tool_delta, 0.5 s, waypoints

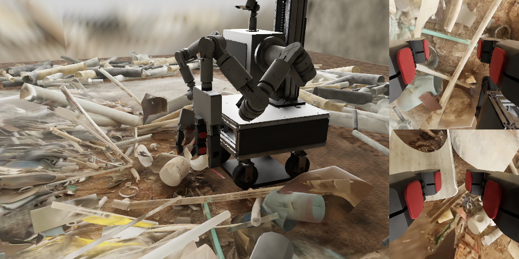R -55 878 1970, -19 70 -68, -92 -37 -11, 58. L 52 596 1292, 2 100 2, -33 -1 95, 106. Camera 946, 0 34 94, 100 0 0

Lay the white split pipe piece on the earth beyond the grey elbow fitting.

R505496500500500500442 L498498501
